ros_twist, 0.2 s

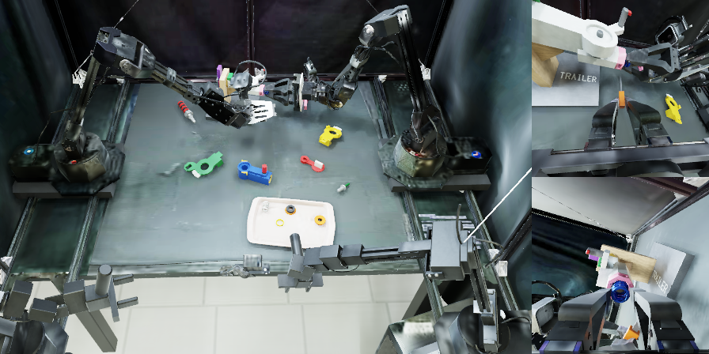R 249 -60 96, 23 97 -3, 26 -9 -96, 21. L 180 -29 69, 71 -41 -57, -23 -90 37, 9. Camera -883 -16 1017, 65 -2 -76, -2 -100 0

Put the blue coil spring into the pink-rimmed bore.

right_twist: {linear: {x: 0.004, y: 0.009, z: -0.009}, angular: {x: -0.04, y: 0.00, z: 0.00}}
right_gripper: {position: 0.010}
left_twist: {linear: {x: 0.000, y: 0.000, z: 0.000}, angular: {x: 0.00, y: 0.00, z: 0.00}}
left_gripper: {position: 0.000}
